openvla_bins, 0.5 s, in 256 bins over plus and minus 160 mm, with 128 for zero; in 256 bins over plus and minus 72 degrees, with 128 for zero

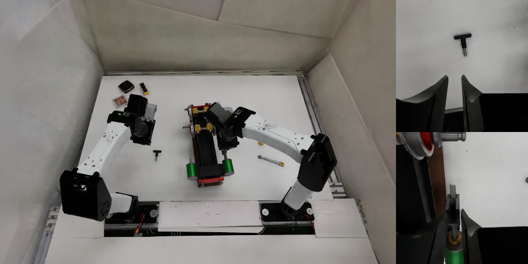R 107 60 912, -3 19 98, 99 -12 6, 18. L -209 40 921, 9 16 98, 98 17 -11, 19. Camera 953, 0 -51 -86

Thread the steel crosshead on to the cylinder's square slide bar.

128 128 128 128 128 128 0 128 128 128 128 128 128 52
